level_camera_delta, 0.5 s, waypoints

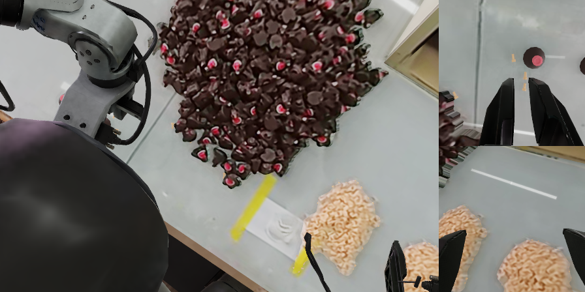R 246 607 -33, 15 60 79, 97 5 -23, 82. L -138 662 154, -13 96 -23, -89 -1 46, 13. Camera 693, 0 99 16, 100 0 0

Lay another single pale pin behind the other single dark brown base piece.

R500500500500500500501 L500500484501498499499
